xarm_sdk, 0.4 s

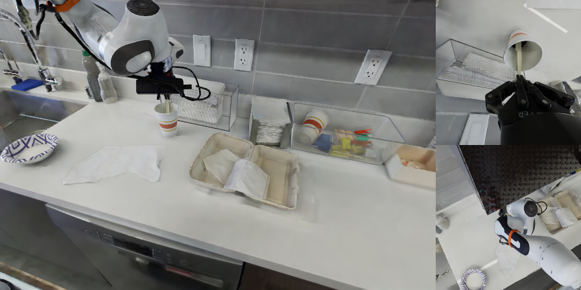R 675 25 315, 47 18 -86, -36 93 0, 6. Camera 26 -362 667, 75 21 -62, 29 -96 3
arm.set_servo_cartesian([675.1, 25.2, 315.0, 179.9, 30.1, -159.0])
arm.set_gripper_position(61)

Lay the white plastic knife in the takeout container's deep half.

arm.set_servo_cartesian([702.2, 35.3, 367.5, 180.0, 21.4, -159.0])
arm.set_gripper_position(0)
